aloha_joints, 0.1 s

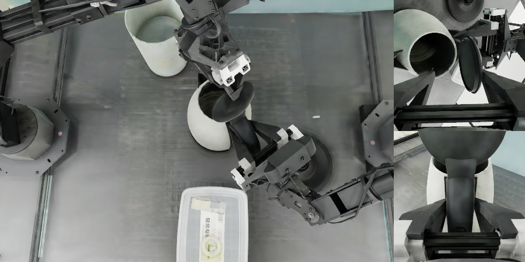R joints 31 10 33 -84 75 132, -14 -63 178, 76 60 -27, 62 -78 1, 30. L joints 17 16 -21 -28 82 -22, 44 -19 283, -39 -34 -86, -67 -53 51, 64. Camera -167 -3 804, 23 5 -97, 2 -100 -5
[0.291, 0.280, -0.366, -0.490, 1.437, -0.377, 1.00, 0.534, 0.181, 0.580, -1.462, 1.300, 2.301, 0.47]

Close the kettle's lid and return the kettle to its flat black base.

[0.345, 0.234, -0.274, -0.456, 1.438, -0.321, 1.00, 0.525, 0.181, 0.575, -1.462, 1.292, 2.286, 0.00]
